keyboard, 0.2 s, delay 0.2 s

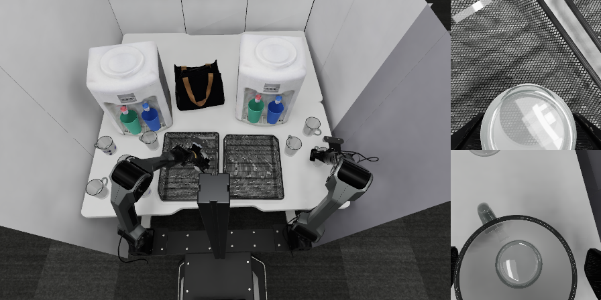R 463 1022 517, 9 85 52, 99 0 -17, 99. L -104 1024 494, 23 90 36, 84 0 -54, 66. Camera 1091, 1 88 47, 100 -1 0

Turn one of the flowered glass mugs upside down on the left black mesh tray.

R> x42 L> r2 z26
